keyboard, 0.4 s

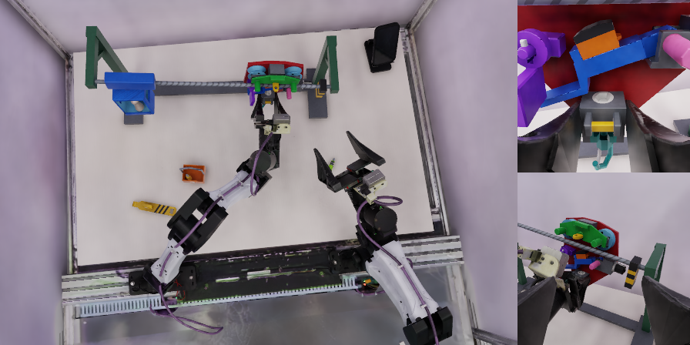R 188 1025 263, -45 -43 79, 87 -1 49, 86. L 33 1154 435, 1 -28 96, 99 14 3, 38. Camera 1391, 1 98 19, 100 -1 0

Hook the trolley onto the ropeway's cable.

L> d2 r2 s8 i1 x38
